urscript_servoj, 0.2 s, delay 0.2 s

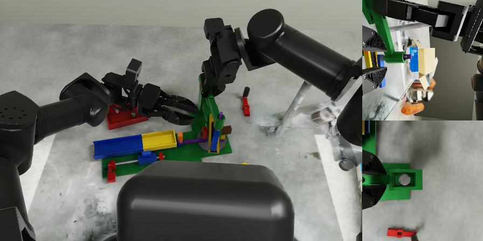R joints -93 -21 88 -65 -147 54 -62, 575 -48 164, 29 9 -95, 21 -98 -2, 16. L joints -78 34 -110 -61 81 -29 -69, 479 8 174, -24 -96 -16, -97 24 0, 26. Camera -20 18 833, 59 2 -81, 4 -100 0
servoj([-1.6217, -0.3670, 1.5423, -1.1390, -2.5612, 0.9348, -1.0886]) # right
rq_move(216) # right
servoj([-1.3631, 0.5900, -1.9119, -1.0591, 1.4064, -0.5061, -1.2122]) # left
rq_move(191) # left

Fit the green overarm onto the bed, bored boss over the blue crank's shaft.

servoj([-1.6128, -0.3689, 1.5437, -1.1437, -2.5508, 0.9287, -1.0810]) # right
rq_move(252) # right
rq_move(190) # left
